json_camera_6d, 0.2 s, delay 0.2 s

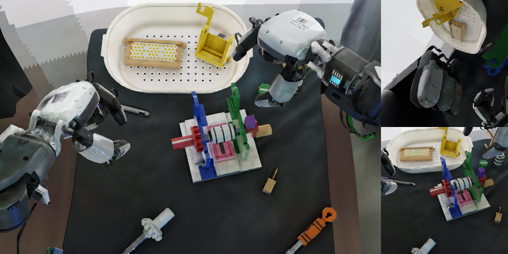R 111 -91 775, -60 44 66, 44 88 -18, 72, tips 10 122 82, 14 23 89, 20 76 14, 36 76 4, 53 77 -6. L -116 10 730, 93 2 37, -17 -87 46, 32, tips 43 -99 62, 39 -42 65, 22 -65 6, 36 -66 -10, 51 -64 -22. Camera 843, -2 -37 -93
{"right": {"position": [0.111, -0.091, 0.775], "rotation": [0.662, -0.187, 0.725, 0.444, 0.878, -0.179], "gripper": 0.072, "thumb": [0.010, 0.122, 0.082], "index": [0.014, 0.023, 0.089], "middle": [0.020, 0.076, 0.014], "ring": [0.036, 0.076, 0.004], "little": [0.053, 0.077, -0.006]}, "left": {"position": [-0.116, 0.010, 0.730], "rotation": [-0.326, 0.491, 0.808, -0.168, -0.871, 0.462], "gripper": 0.032, "thumb": [0.043, -0.099, 0.062], "index": [0.039, -0.042, 0.065], "middle": [0.022, -0.065, 0.006], "ring": [0.036, -0.066, -0.010], "little": [0.051, -0.064, -0.022]}}

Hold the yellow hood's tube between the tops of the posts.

{"right": {"position": [0.081, -0.162, 0.807], "rotation": [0.717, -0.649, 0.253, 0.693, 0.705, -0.153], "gripper": 0.081, "thumb": [0.009, 0.123, 0.082], "index": [0.013, 0.022, 0.089], "middle": [0.020, 0.076, 0.014], "ring": [0.036, 0.076, 0.004], "little": [0.053, 0.077, -0.006]}, "left": {"position": [-0.155, -0.004, 0.710], "rotation": [-0.295, 0.498, 0.815, -0.194, -0.867, 0.459], "gripper": 0.039, "thumb": [0.043, -0.099, 0.062], "index": [0.038, -0.042, 0.064], "middle": [0.022, -0.065, 0.006], "ring": [0.036, -0.066, -0.010], "little": [0.051, -0.064, -0.022]}}
